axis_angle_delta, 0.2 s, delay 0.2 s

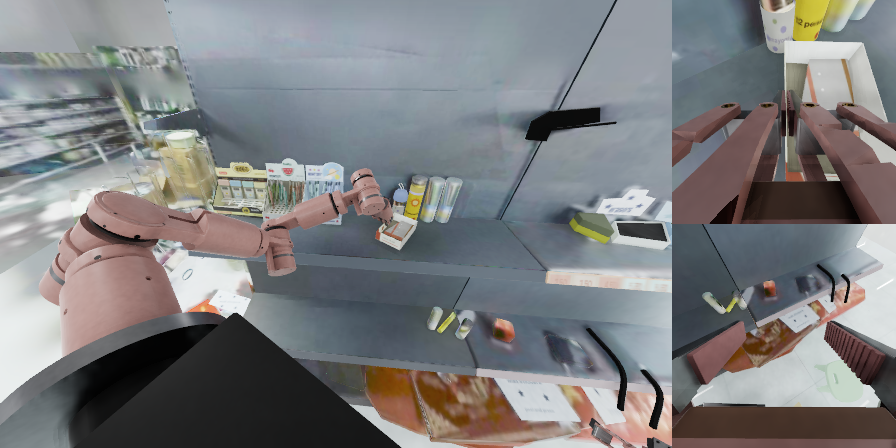R 566 -443 -216, 72 3 -69, 1 -100 -3, 81. L 729 276 39, 64 -1 -77, -2 -100 -1, 2. Base. Head 34 34. Camera 48 29 529, 67 47 -58, 57 -82 0

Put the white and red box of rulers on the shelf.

right position: 0.0 0.0 0.0
left position: 1.8 -4.1 -1.2; rotation: -0.26 0.10 -0.96 0.3; gripper: 0.0
base: 0.0 0.0 -0.1
head: -0.1 0.0
